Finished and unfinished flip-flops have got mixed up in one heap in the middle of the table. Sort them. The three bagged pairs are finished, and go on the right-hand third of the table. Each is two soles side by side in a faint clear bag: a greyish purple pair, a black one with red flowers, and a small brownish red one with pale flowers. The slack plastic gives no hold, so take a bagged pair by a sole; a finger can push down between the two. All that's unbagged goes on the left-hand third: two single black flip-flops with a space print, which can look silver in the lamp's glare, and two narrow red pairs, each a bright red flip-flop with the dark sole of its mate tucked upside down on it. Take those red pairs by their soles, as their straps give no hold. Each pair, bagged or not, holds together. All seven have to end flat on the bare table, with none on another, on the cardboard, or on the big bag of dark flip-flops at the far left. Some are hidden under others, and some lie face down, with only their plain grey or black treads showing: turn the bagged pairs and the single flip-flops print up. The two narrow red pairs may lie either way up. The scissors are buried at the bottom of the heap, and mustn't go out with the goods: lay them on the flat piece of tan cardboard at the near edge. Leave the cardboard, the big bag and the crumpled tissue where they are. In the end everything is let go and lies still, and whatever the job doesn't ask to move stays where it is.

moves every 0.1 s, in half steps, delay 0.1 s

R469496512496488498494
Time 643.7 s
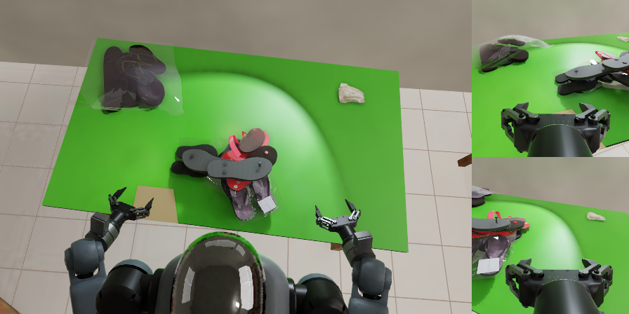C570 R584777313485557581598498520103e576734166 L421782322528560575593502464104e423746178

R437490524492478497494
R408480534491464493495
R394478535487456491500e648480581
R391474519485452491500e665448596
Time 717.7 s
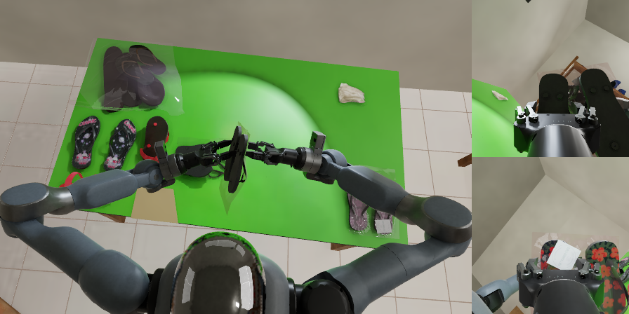C570 R504722339404474507485575565071e626692276 L505745350595487528513435425072e369706287

R500502498500500500460
R500502500500500500460
R500502500500500500460
hold
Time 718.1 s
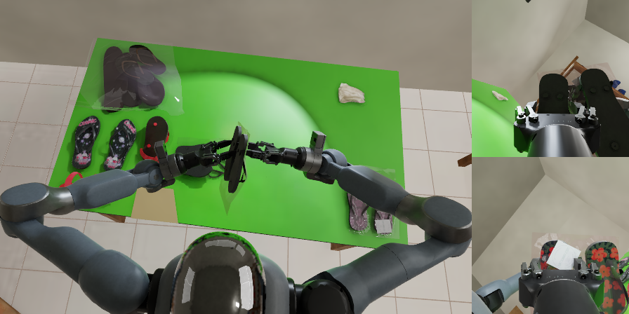C570 R504722339404474507485575565065e626692276 L505745350595487528513435425072e369706287

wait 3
L500500500500500500524
L500500500500500500524
L500500500500500500521
L500500500500500500507
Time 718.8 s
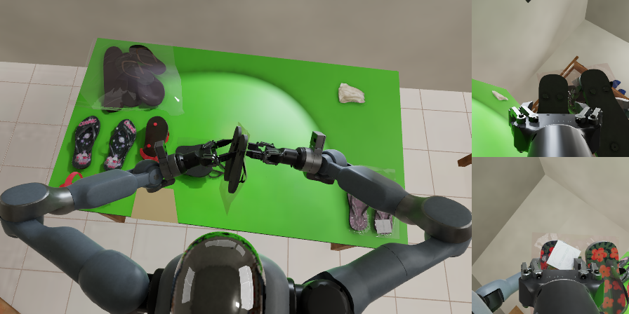C570 R504722339404474507485575565065e626692276 L505745350595487528513435425091e369706287

hold
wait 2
L467504490
L435508482
R532508498 L403526486497498518500
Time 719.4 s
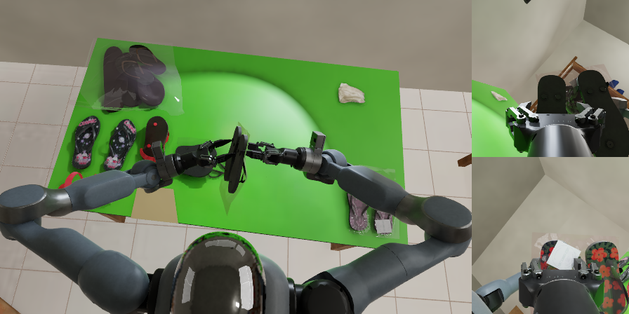C570 R504722339404474507485575565065e626692275 L501744349595487527513435425094e367704284

R566520498500500498490 L389536491498498534500
R594542522507496480490 L383528522501498542500
R603552539514490463490 L390534539499498548500e477476427
R608546561517490457490 L393532557501496550500e485486447
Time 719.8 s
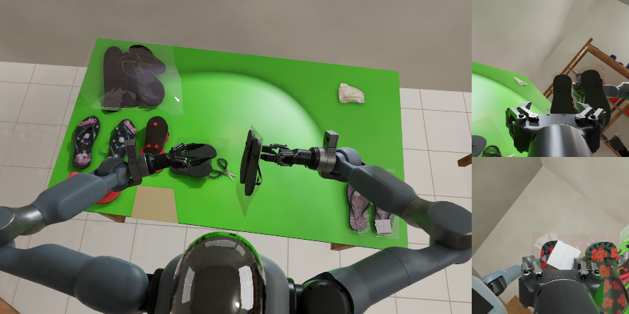C570 R517729340401484502489574566065e627691273 L479752350595513527529440426094e360697268

R604550565517488453490 L395536555501496550500
R594548566519486453490 L401534547501498552500
R590544566519488453490 L400532539501496552500
R588544564517488453490 L401530522501496550500
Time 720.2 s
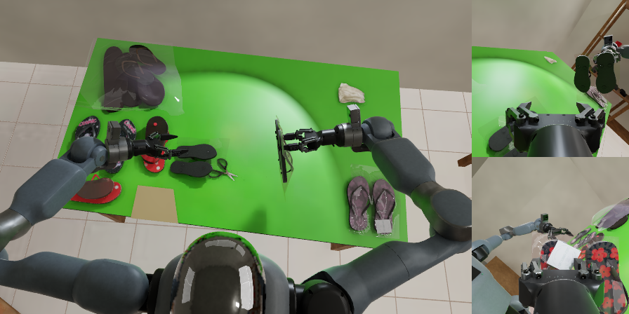C570 R537740351402519491505566575065e624684278 L457761359583548528551456426094e358694260

R586542563517488453490 L400532508501498550500
R582542561519486453490 L402532496501498550500
R582540557519486453490 L401534488499498550500
R580540557517486453490 L401536490503500542500
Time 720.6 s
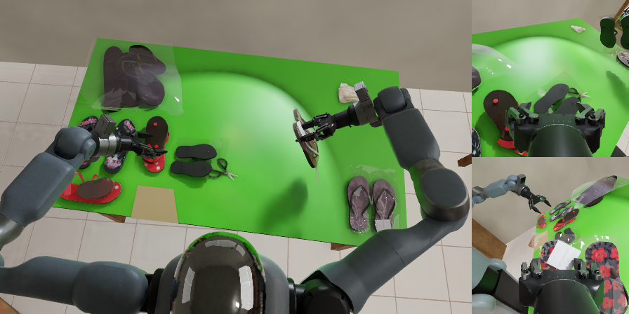C570 R554750362417553485517551584065e617678288 L435769360558576530565479427094e357692256

R548520535510494473490 L448516497500500524500
R548522533510492471490 L443524494496498526500
R569550540513488459490 L428524505496498532500
R571554551517486453490 L413524514498496536500e512414531
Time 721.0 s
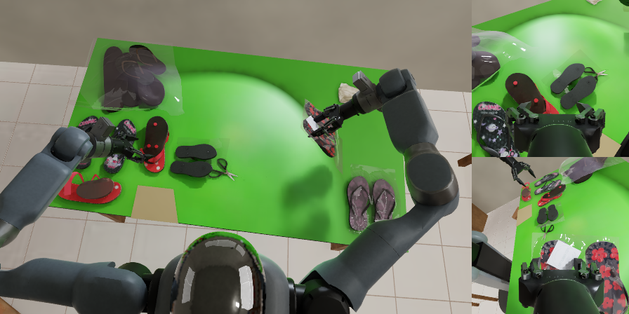C570 R566758370435574485522538590065e609673296 L423775359543585529567491426094e357689255

R569568546517486453490 L425514513500496528500e512424523
R563578540517484453490 L446504507501496516500e509448509
R550596529515484453490 L482500503
R539606521515484453490
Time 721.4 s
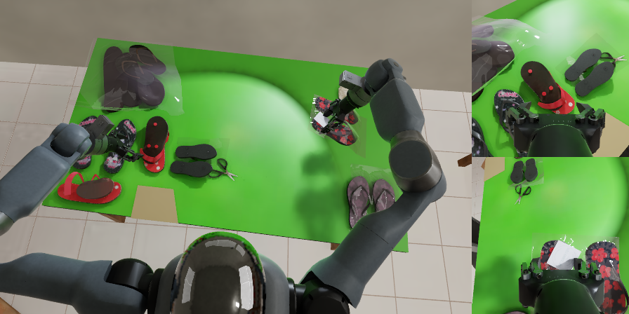C570 R581773381467594491522517596065e602671302 L413777361530591530569501428094e359678259

R523618509513484455490
R512624499511484459490 L500502496e509466511
R501614488504490476490 L500502496e513454515
R497600486499496492490 L496500500
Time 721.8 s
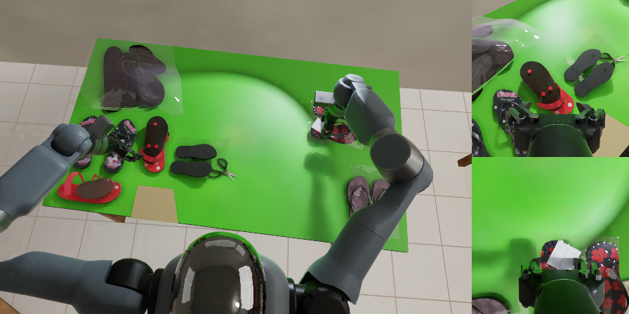C570 R586797384497600500514500599065e595673307 L414777361530590530569501428094e359674260

R506576494
R506558498
R504536502 Le517456517
R500522502 Le522444523
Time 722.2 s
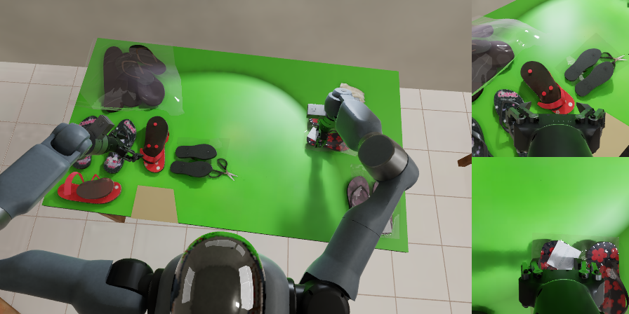C570 R586812382500600499513501599065e593681311 L414778361531590530569500428094e361670262

R500508504 L492500499
L496502496
hold
hold
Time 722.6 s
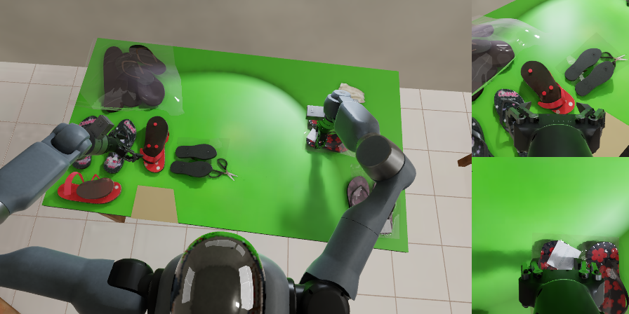C570 R586813383500600500513500599065e593683311 L413777361530591530569501428094e363664264

hold
hold
R500500500500500500524 L528508504498510504475
R500500500500500500524 L555516510496522506475
R500466500500500500521 L571518515495534510482e563446604
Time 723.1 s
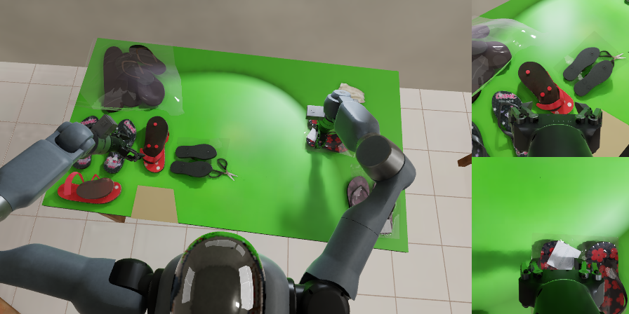C570 R586813383500600500513500599082e593681310 L419779362530592527563502422074e368661272

R500432500500500500507 L573524515493540514495e578448615
R501402492505516508500 L575524517493542514500
R502396476507532516500 L571528515491542515500
R505410454511540521500 L567530518493542514500
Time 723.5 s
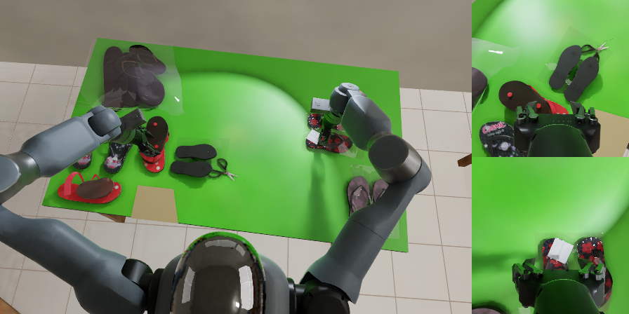C570 R587796382495600503526498597088e601672302 L434784364526596512536502407070e383654292

R498428440514542523500 L567530520495542514500
R499450420510542525500 L567536518493540514500
R495458416512542525500 L571538519493540512500
R498466408512542525500 L561536518495532510500e564532558
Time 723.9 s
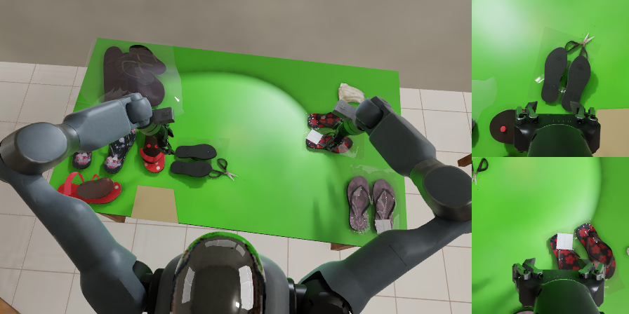C570 R590784371483597516554495584088e618666281 L447790367519598502509500400070e398654308

R496474402512540525500 L553532517497524508500e549534545
R498480408509534521500 L531518510498512504500
R493482416507528518500e537562359 L512504505
R489488457505514510500e515532425
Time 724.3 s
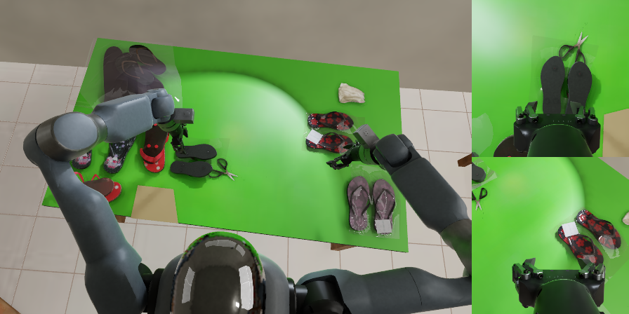C570 R593779353475592531577499564088e632674251 L456795369514599497495498400070e408658316

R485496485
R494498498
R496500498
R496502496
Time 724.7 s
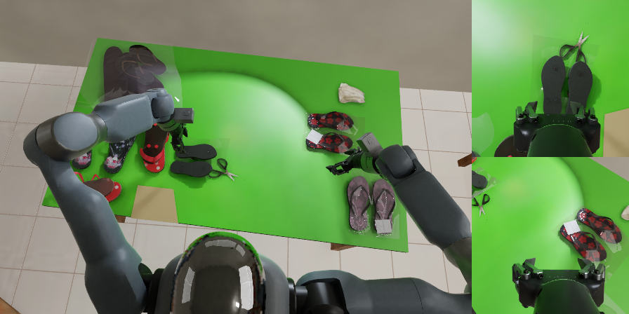C570 R592778350474591533579500562088e634678243 L456795369514599497495498400070e408659316

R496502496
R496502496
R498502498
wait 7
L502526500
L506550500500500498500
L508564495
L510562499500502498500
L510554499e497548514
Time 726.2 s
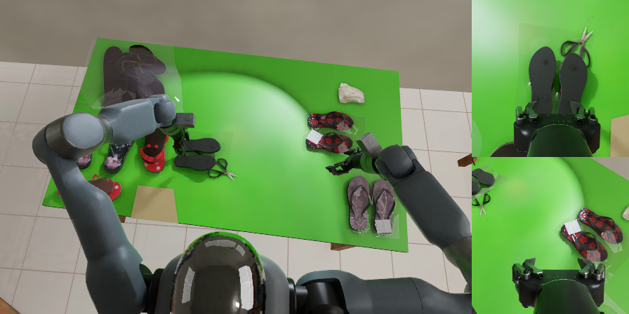C570 R591778350474591533579501562088e634678243 L457805369515599497495497400070e409665319

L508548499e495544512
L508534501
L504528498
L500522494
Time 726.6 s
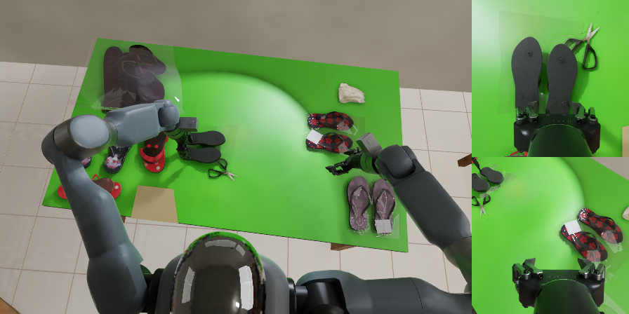C570 R591778350474591533579501562088e634678243 L459812371516599497494498400070e409671321

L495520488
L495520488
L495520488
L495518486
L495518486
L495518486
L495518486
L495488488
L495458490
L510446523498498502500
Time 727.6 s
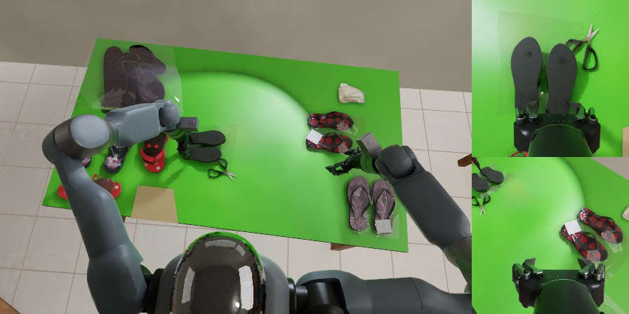C570 R591778350474591533579501562088e634678243 L459810370516599497494498400070e410671321

L524450561500496504500
L531476572e535522520
L527498572e533540522
L511510539
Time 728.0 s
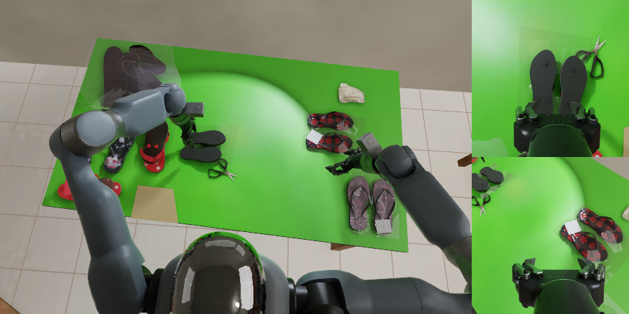C570 R591778350474591533579501562088e634678243 L463803380514599496495497400070e414670323

L503502516
hold
hold
hold
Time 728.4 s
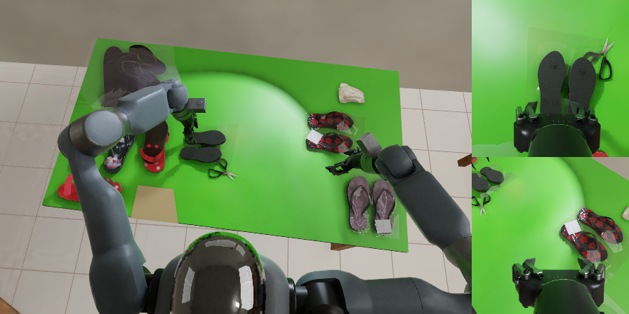C570 R591778350474591533579501562088e634678243 L464803383514599497496497400070e417673325

L508520503
L515540509
L516546505500502498500
L510540503
L504528502
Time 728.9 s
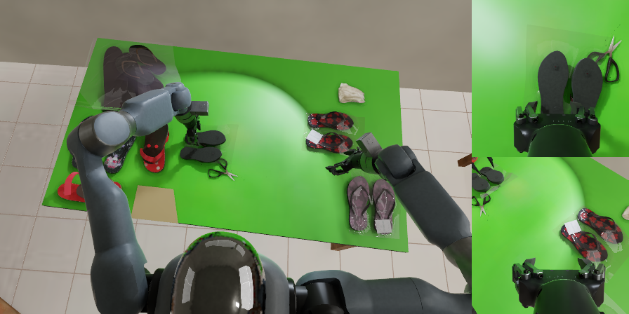C570 R591778350474591533579501562088e634678243 L466811384515599496495497400070e419678326

L506520500
L506508504e496516500
L504504502e494510500
hold
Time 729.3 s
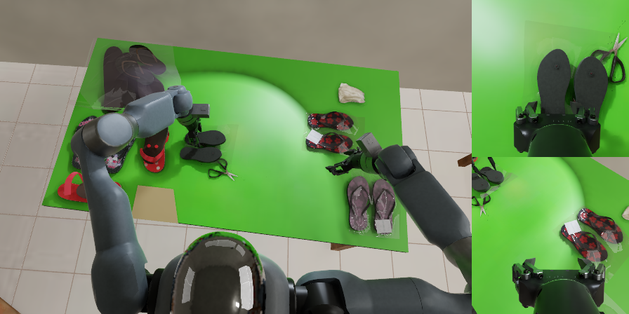C570 R591778350474591533579501562088e634678243 L467814384515599497495497400070e419682327

hold
hold
R500500500500500500474 L498500502500498500460
R500500500500500500474 L498500502500500500460
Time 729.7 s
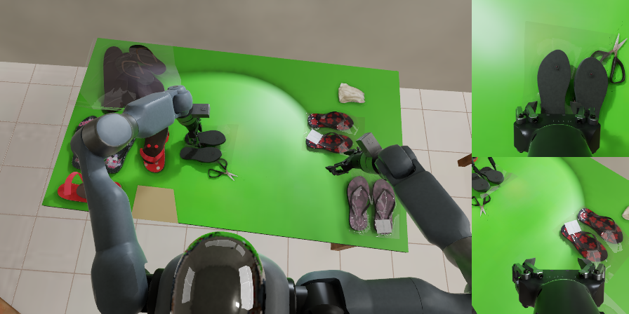C570 R591778350474591533579501562081e634678243 L467814384515599497495497400059e419682327

R500500500500500500482 L498500500500500500460
R500500500500500500495 L500500500500500500460
L500500498500500500460
L500502498500500500460
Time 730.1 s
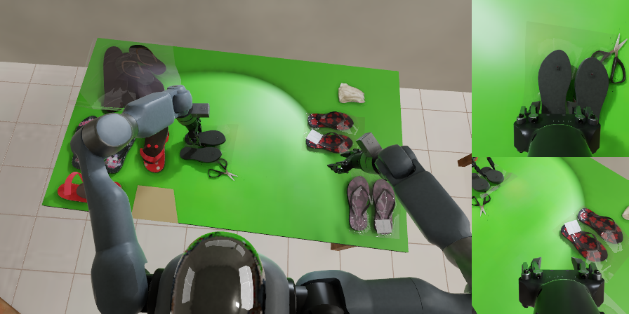C570 R591778350474591533579501562063e634678243 L467814384515599497495497400057e419681327

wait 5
L500466500
L500434500
L502396506500500498490
L504380504500500496490
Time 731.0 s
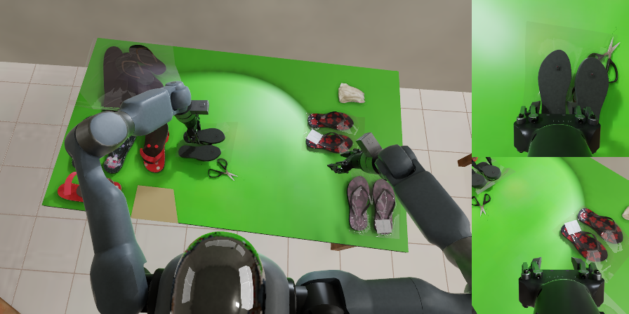C570 R591778350474591533579501562063e634677243 L466803383515599495496496400057e415676324

R470486502503498512500e496476504 L508380505492492476490e440470470
R442474504506494524500e494474504 L514390501483486459490e422506469
R426464507506492534500 L508408505483482455490
R414462508507490544500 L522414507483484455490
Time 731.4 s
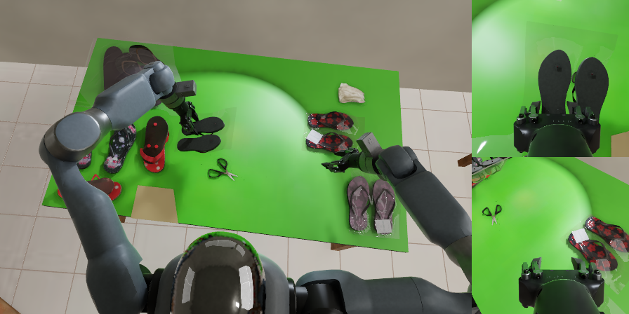C570 R580773350457584534575512565063e633675244 L469780383539591488502486401057e405672319

R420464509507490544500 L530422504483486455490
R424466509507492544500 L532428504483484455490
R426468509509490546500 L540434499481484455490e465548488
R428470507507490546500 L544440499481484455490e469554490
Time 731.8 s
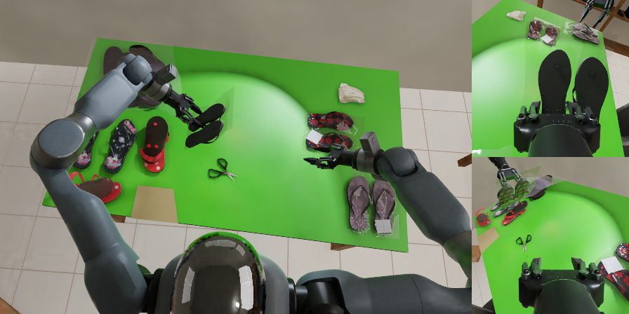C570 R562764352429561534562532572063e633676249 L477765382568571482506471404057e397679316

R432474506505492544500 L552446497481484453490
R430474507507490544500 L556450494483484455490
R430474505507490544500 L562456492483486455490
R428476505507490544500 L567460488481486453490
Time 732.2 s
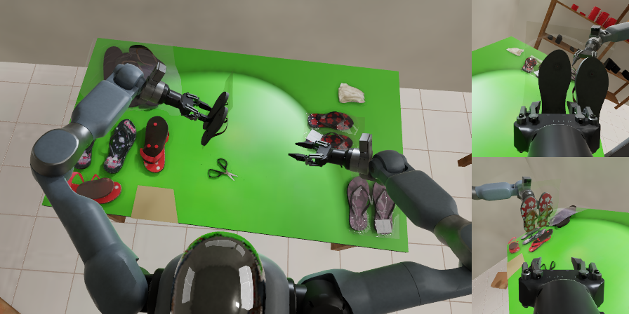C570 R548758353412535531545545577063e631677259 L487755381588545484505458409057e392688314

R424474507507490544500 L575468487481486453490
R422476507507490544500 L579470485481486455490
R418474509507490544500 L579472483483488461490e499574492
R416478509505490542500 L575474481486492467490e505570492
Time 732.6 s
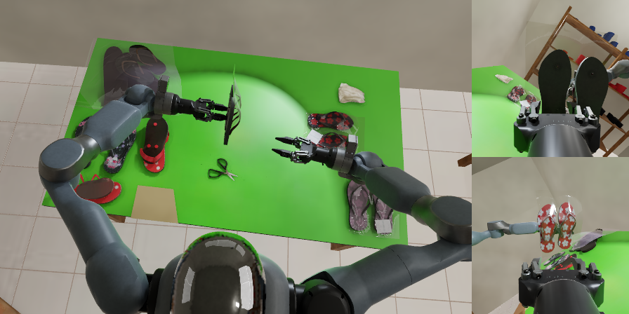C570 R529749355403497525520552583063e625686277 L504748379599509492498444417057e391701313

R425482511504492534500 L541480489493496480490
R435486510504494526500 L514490495500500494490
R466492508503496514500 L502490504
R490500503 L500492502
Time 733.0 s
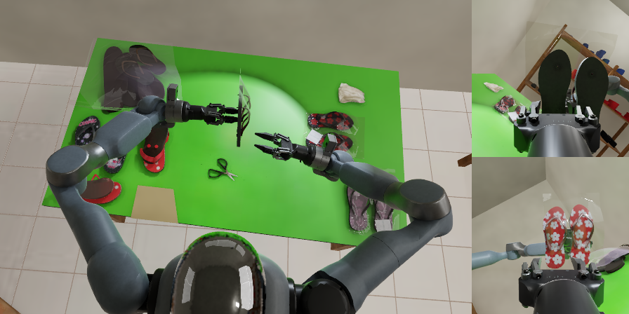C570 R516746356404478519505552585063e618695288 L509746378600501493495441419057e392708312

R502500504 L500492502
L500494502
L502494502
L502494502
L500492502
L500492502
L502492502
L502492502
L502492502
L502492502
L500492502
L500494502
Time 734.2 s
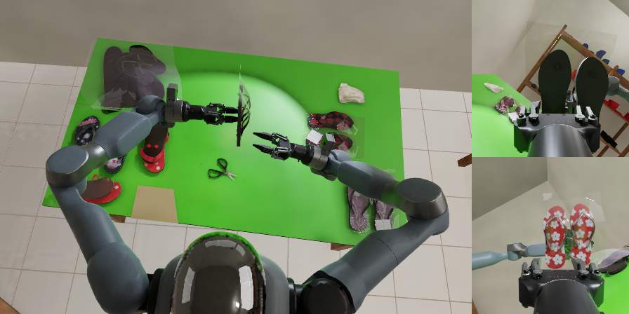C570 R516746357404478519505552585063e618696288 L509746378600501494495441419057e392708312

hold
hold
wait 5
R481492509502500496500
R459486519503500490500
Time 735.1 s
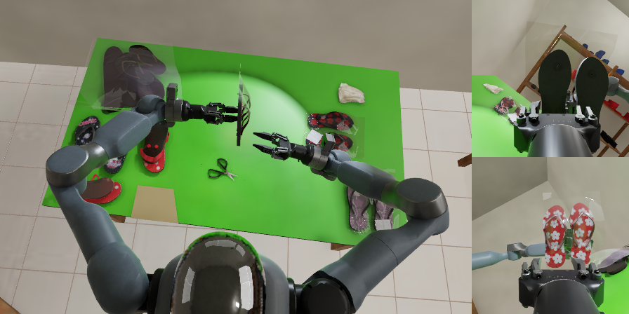C570 R515746358404479520507552585063e617695289 L509745378600500493495442419057e392708312

R445482516503500490500
R444488508501498492500
R458494501
R470496502
